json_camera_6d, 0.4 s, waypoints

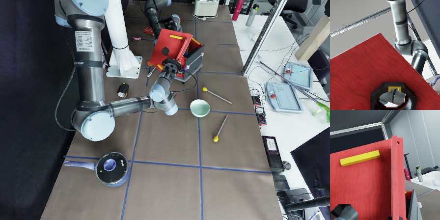R 68 -293 1038, 35 -71 61, 89 46 3, 9. L 20 -417 1105, -16 79 -60, -90 14 42, 88. Camera 1024, 1 -57 -82
{"right": {"position": [0.068, -0.293, 1.038], "rotation": [0.302, -0.534, -0.790, 0.888, 0.459, 0.029], "gripper": 0.009}, "left": {"position": [0.020, -0.417, 1.105], "rotation": [-0.413, -0.603, -0.682, -0.896, 0.136, 0.423], "gripper": 0.088}}

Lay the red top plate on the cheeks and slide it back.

{"right": {"position": [0.068, -0.300, 1.037], "rotation": [0.296, -0.511, -0.807, 0.886, 0.463, 0.031], "gripper": 0.000}, "left": {"position": [0.019, -0.415, 1.103], "rotation": [-0.418, -0.614, -0.670, -0.890, 0.131, 0.436], "gripper": 0.087}}
